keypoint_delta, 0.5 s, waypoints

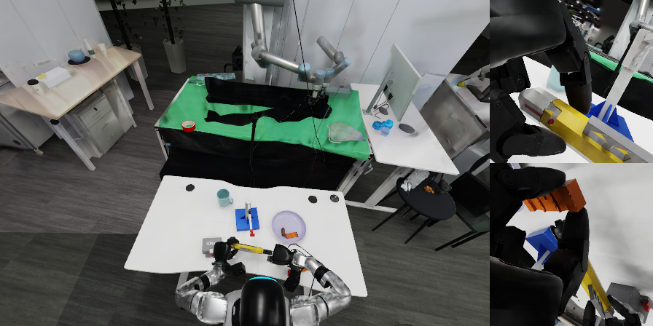R 187 1084 310, 6 99 12, -99 4 11, 23, tips -9 70 130, -8 102 129, -48 45 62. L -16 1075 382, 51 70 50, -10 63 -77, 27, tips 5 -71 131, 6 -103 130, -40 -46 63. Camera 1163, 2 75 66, 100 -2 0

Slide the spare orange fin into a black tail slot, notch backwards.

R500496501473501505518498500t500500500i500500500 L500500500503483521497517479t500500500i500499500
